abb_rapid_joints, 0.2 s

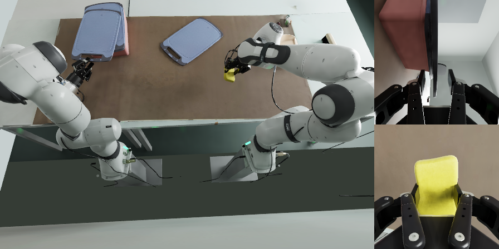R joints 22 -25 -9 -158 24 140 4, 374 -255 103, 5 36 -93, -10 -93 -36, 51. L joints 4 5 36 -158 -107 91 71, 464 524 117, 88 -48 1, 0 1 100, 40. Camera -289 23 1041, 36 -2 -93, -4 -100 1
T_ROB_R: MoveAbsJ [22.4,-24.8,-9.1,-157.8,23.8,139.8,3.9], vmax, fine, tool0;
T_ROB_R: g_MoveTo 51.1;
T_ROB_L: MoveAbsJ [4.3,4.6,36.2,-157.5,-107.4,91.5,70.6], vmax, fine, tool0;
T_ROB_L: g_MoveTo 39.7;

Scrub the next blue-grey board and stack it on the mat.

T_ROB_R: g_MoveTo 11.5;
T_ROB_L: MoveAbsJ [4.2,3.9,36.2,-158.1,-107.7,92.2,71.2], vmax, fine, tool0;
